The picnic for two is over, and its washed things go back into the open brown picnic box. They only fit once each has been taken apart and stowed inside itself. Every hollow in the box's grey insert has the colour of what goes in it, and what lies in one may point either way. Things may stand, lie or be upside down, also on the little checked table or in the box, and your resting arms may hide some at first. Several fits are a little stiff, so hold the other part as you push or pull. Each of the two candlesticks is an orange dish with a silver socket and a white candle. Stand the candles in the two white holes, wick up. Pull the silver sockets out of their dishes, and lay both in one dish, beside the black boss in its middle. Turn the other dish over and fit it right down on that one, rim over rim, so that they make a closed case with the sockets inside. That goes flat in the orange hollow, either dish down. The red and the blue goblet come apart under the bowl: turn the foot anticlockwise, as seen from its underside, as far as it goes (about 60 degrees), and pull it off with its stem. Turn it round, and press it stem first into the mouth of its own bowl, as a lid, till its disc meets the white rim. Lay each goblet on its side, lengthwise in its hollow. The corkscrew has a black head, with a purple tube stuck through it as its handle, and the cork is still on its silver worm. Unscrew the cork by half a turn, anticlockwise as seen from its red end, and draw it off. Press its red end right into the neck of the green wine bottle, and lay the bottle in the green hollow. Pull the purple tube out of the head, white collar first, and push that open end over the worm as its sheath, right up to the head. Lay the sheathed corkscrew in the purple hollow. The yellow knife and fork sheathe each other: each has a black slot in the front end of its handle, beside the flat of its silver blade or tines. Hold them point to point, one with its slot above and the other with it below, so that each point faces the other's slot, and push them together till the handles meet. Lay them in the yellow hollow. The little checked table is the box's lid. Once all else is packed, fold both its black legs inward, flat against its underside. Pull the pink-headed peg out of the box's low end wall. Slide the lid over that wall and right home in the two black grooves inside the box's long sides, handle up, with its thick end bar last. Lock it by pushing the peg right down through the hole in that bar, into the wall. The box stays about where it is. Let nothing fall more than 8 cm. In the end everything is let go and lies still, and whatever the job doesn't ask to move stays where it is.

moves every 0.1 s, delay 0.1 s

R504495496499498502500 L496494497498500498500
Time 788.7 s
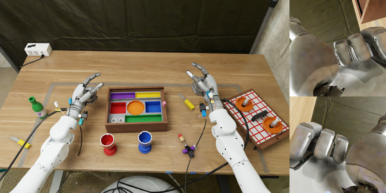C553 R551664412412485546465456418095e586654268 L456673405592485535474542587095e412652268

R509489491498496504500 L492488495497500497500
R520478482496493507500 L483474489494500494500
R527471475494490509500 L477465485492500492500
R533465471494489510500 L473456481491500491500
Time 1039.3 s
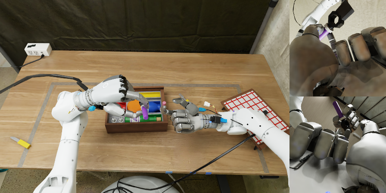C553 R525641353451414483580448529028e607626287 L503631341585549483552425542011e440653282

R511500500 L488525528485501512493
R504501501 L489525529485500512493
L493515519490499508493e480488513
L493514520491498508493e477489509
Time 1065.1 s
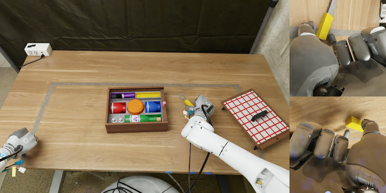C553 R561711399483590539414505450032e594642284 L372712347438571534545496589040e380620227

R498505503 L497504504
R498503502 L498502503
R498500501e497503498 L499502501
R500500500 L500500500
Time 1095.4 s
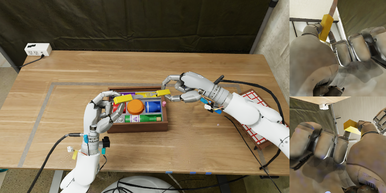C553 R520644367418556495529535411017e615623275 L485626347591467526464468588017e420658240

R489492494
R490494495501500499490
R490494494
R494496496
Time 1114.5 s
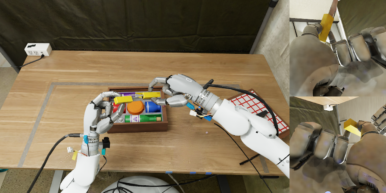C553 R509638361422562504521533408016e616627262 L485626346591467525464468588016e420658239

R494498496 L499500502
R496496495
R498495495
R499495493
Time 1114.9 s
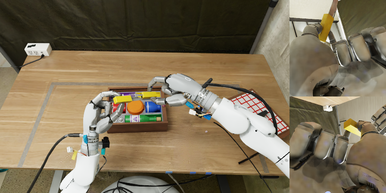C553 R508638361422563503522533408016e616628263 L485626347591467526464468588016e420658239

R500495491
R499496490 L499500502
R497498490 L498500503
R495500490 L498500503
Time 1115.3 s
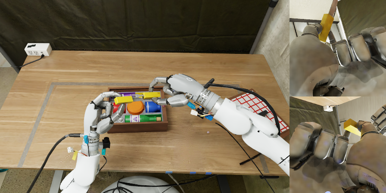C553 R510638360422563504522533408016e617626262 L485626346591467525465468588016e420658239

R494502490 L497500503
R492503492 L497500503
R491504493 L497500503
R492501493 L497500503
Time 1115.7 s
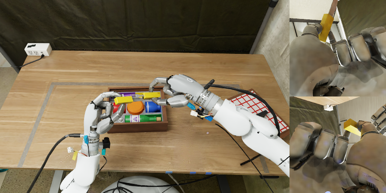C553 R509638360422562505521533408016e617627262 L485626346591467525464468588016e420658239

R494498493 L498499503
R491496491 L499499502
R488494490 L499499502
R486493488 L500499502
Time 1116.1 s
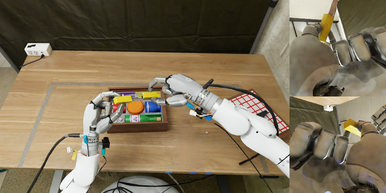C553 R509638361422563504521533408016e617627262 L484626347591467526464469588016e420658239

R485492486
R484491484501497501490 L503501501
R483491483501496501490 L504502500
R482490481501496501490 L506503500
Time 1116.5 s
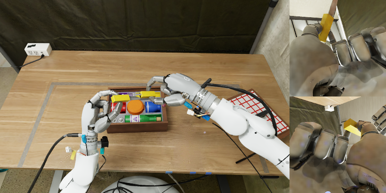C553 R507637361423563506520532407016e617627262 L483625347590465527462469587016e420658239

R500500500500500500490 L507504500
R500500500 L508504500
R498499498 L507504500
R496496497 L505502499
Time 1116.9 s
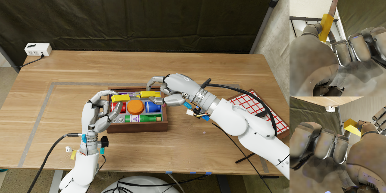C553 R507638361423564506519532407016e617627262 L483626347590466527462469587016e420658239

R496496497 L505502498
R499498498 L505502498
R501499499 L505502499
R503500501 L505502499
R503500501 L504502499
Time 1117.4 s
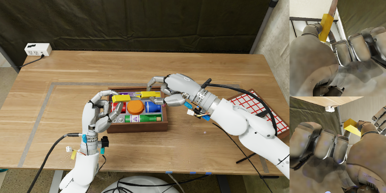C553 R508638361423564505520532407016e617627262 L484626347590467526463469587016e420658239

L503501499
hold
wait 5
R501500502
R503501502
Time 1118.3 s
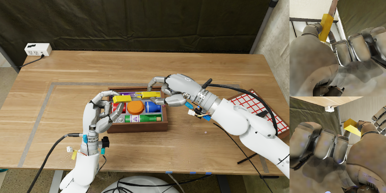C553 R508639361423563505520532407016e617627262 L484626347591467526463469588016e420658239

R502502499499499500490
R501503497498498501490
R501503494498496502490
R500504493498495502490
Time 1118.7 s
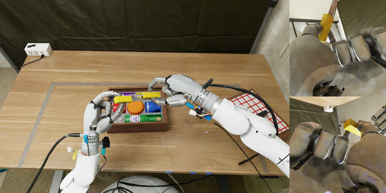C553 R509639361422562503521531407016e617627263 L485626347591467525464468588016e420658239

R498503494498497501490 L497499502
R496502494 L496499503
R495501494 L496499503
R495501493 L497499502
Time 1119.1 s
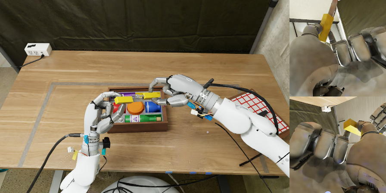C553 R509639360421561500523530407016e616628263 L485626346591467525464468588016e420658239

R495502492 L498500502
R495502491 L499500502
R495503492 L499500502
R495504492
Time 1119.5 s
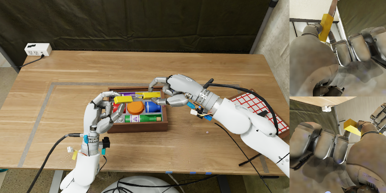C553 R509639360421561501522530407016e616628263 L485626347591467525464468588016e420658239

R494504493
R494503493
R494503494
R495502494
R496502494
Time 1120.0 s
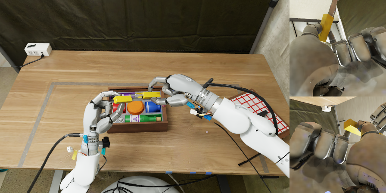C553 R509638361421561501522530407016e616628263 L485626347591467526464468588016e420658239

R496501494
R497501493
R498501492
R498502491
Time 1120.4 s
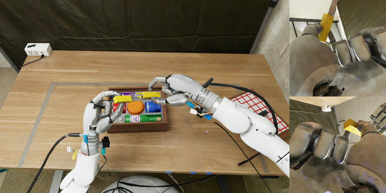C553 R509638361421561500522530407016e616628263 L485626347591467526464468588016e420658239

R497503490
R496504490
R495505490
R494505491
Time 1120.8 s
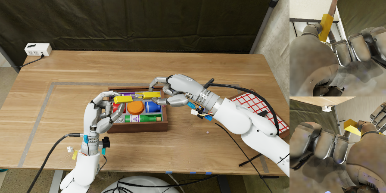C553 R509638360420561501522530407016e617627263 L485626347591467525464468588016e420658239

R493506492
R492505493
R492505494
R494504494
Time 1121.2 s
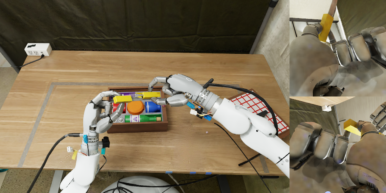C553 R509638361420560501522530407016e616628263 L485626347591467526464468588016e420658239

R495503494
R496502494
R497501493
R497501492
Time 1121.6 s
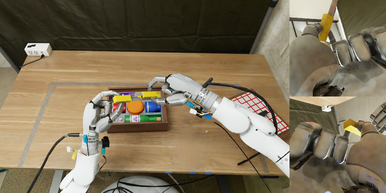C553 R508638361421561501522530407016e616628263 L484626347591467526463468588016e420658239

R498501491
R497502490
R497503490
R495504490
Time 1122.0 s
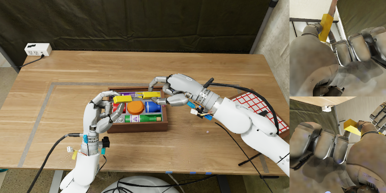C553 R509638360421561501522530407016e616627263 L485626347591467526464468588016e420658239

R494505490
R493506491
R493506492
R493505492
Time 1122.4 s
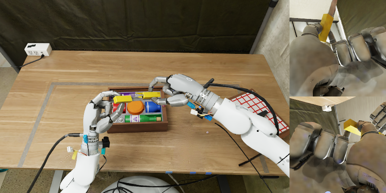C553 R509638360420561501522530407016e617627263 L485626347591467526464468588016e420658239

R494503492
R491501490
R488500489
R487498487 L502500499
